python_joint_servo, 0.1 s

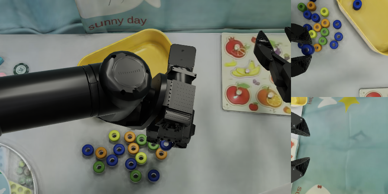R joints 5 -43 18 -131 -49 26 -37, 511 -207 226, 94 7 -34, 8 -100 0, 49. L joints -76 29 -101 -101 152 26 73, 336 24 91, 0 -1 -100, -26 -97 0, 25. Camera 141 85 859, 37 -3 -93, -8 -100 0
right.servo_j([0.083, -0.758, 0.309, -2.281, -0.864, 0.456, -0.653])
right.gripper.move(0.049)
left.servo_j([-1.333, 0.498, -1.759, -1.759, 2.656, 0.450, 1.270])
left.gripper.move(0.025)

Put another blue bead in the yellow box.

right.gripper.move(0.050)
left.servo_j([-1.336, 0.497, -1.759, -1.751, 2.659, 0.457, 1.270])
left.gripper.move(0.017)
